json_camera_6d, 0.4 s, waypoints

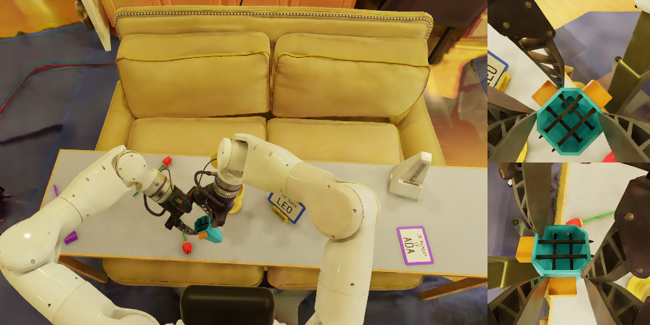R -89 179 1087, -29 67 69, -7 -73 68, 33. L -131 190 1090, 62 63 47, -57 77 -29, 62. Camera 1450, -1 -46 -89
{"right": {"position": [-0.089, 0.179, 1.087], "rotation": [-0.956, -0.148, -0.254, -0.069, -0.728, 0.682], "gripper": 0.033}, "left": {"position": [-0.131, 0.190, 1.090], "rotation": [0.546, 0.091, -0.833, -0.567, 0.772, -0.287], "gripper": 0.062}}

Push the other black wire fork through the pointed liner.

{"right": {"position": [-0.075, 0.169, 1.076], "rotation": [-0.956, -0.154, -0.249, -0.061, -0.728, 0.683], "gripper": 0.035}, "left": {"position": [-0.131, 0.190, 1.090], "rotation": [0.548, 0.092, -0.832, -0.566, 0.772, -0.287], "gripper": 0.021}}
